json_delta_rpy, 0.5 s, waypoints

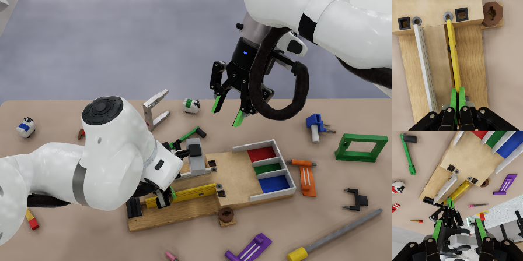R 512 -27 222, -36 33 -87, -68 -73 0, 53. L 417 103 50, 7 -25 -97, -98 -21 -2, 5. Camera -13 47 836, 62 -1 -79, -2 -100 0

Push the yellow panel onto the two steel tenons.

{"right": {"position": {"x": 0.3, "y": 0.1, "z": 0.3}, "rotation": {"roll": -0.1, "pitch": -0.1, "yaw": 0.0}}, "left": {"position": {"x": 7.2, "y": 1.5, "z": 0.0}, "rotation": {"roll": 0.1, "pitch": 0.6, "yaw": 0.3}, "grip": 0.00}}
